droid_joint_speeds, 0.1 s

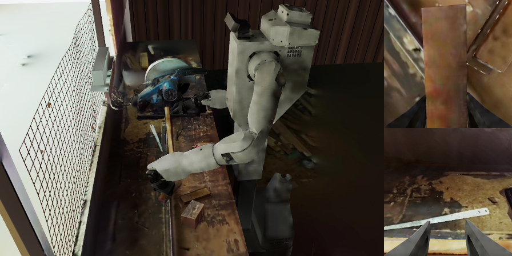R joints 31 -5 -1 125 -5 -26 -2, 445 -236 175, 93 0 -38, 0 -100 0, 37. L joints 61 63 -91 -81 2 -25 67, 505 382 90, -24 -29 -93, -79 61 1, 40. Camera 515 1646 1337, -9 -82 -56, -99 10 0

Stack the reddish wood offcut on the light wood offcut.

[0.00, 0.00, 0.00, 0.00, 0.00, 0.00, 0.00, 0.58, -0.01, 0.16, -0.08, -0.38, -0.29, -0.37, 0.09, 1.00]
